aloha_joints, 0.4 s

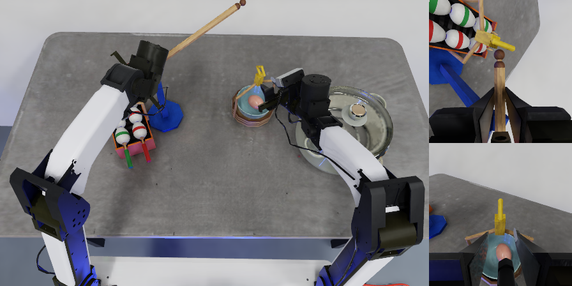R joints 10 103 72 8 -20 -8, 522 -162 180, 79 46 -41, 50 -86 0, 36. L joints -23 113 113 -54 -33 -146, 497 198 225, 64 32 -70, 46 57 68, 15. Camera -6 -1 852, 45 -1 -89, 1 -100 2
[-0.400, 1.972, 1.974, -0.938, -0.578, -2.549, 0.17, 0.167, 1.801, 1.255, 0.148, -0.342, -0.148, 0.41]

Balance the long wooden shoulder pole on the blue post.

[-0.386, 1.937, 1.919, -0.904, -0.570, -2.537, 0.00, 0.201, 1.906, 1.340, 0.172, -0.293, -0.125, 0.41]
